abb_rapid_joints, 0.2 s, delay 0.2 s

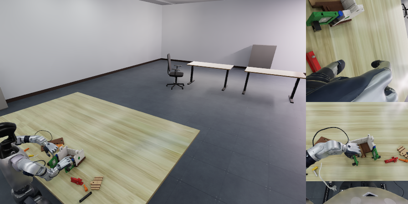R joints -12 -113 68 -43 15 17 -81, 241 -251 213, 72 29 -63, 69 -20 70, 41, tips -2 69 136, 0 124 134, -12 81 87, -26 81 86, -39 85 77. L joints -42 56 -50 -13 24 -26 -31, 230 40 127, -22 -7 -97, 36 -93 -2, 23, tips 3 78 133, 2 116 134, 12 82 88, 27 82 88, 40 85 79. Camera -206 -1270 1109, 76 50 -41, 55 -84 0
T_ROB_R: MoveAbsJ [-12.3,-112.6,68.1,-42.7,15.0,17.1,-81.0], vmax, fine, tool0;
T_ROB_R: g_MoveTo 41.2;
T_ROB_R: Set_thumb [-2.1,69.1,136.1];
T_ROB_R: Set_index [-0.1,124.1,133.7];
T_ROB_R: Set_middle [-11.5,80.7,86.5];
T_ROB_R: Set_ring [-26.4,81.3,85.7];
T_ROB_R: Set_little [-39.3,84.9,76.8];
T_ROB_L: MoveAbsJ [-42.1,56.4,-50.5,-12.6,24.0,-25.6,-31.2], vmax, fine, tool0;
T_ROB_L: g_MoveTo 23.2;
T_ROB_L: Set_thumb [2.6,78.5,133.0];
T_ROB_L: Set_index [1.6,116.3,133.7];
T_ROB_L: Set_middle [11.7,81.7,87.9];
T_ROB_L: Set_ring [26.8,82.0,88.0];
T_ROB_L: Set_little [40.1,85.5,79.3];

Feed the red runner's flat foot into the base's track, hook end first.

T_ROB_R: g_MoveTo 45.1;
T_ROB_R: Set_thumb [-2.1,69.2,136.0];
T_ROB_R: Set_index [-0.1,124.0,133.7];
T_ROB_L: MoveAbsJ [-42.1,56.3,-50.4,-12.6,23.8,-25.6,-31.2], vmax, fine, tool0;
T_ROB_L: g_MoveTo 29.5;
T_ROB_L: Set_thumb [2.9,79.3,132.6];
T_ROB_L: Set_ring [26.8,82.0,88.1];
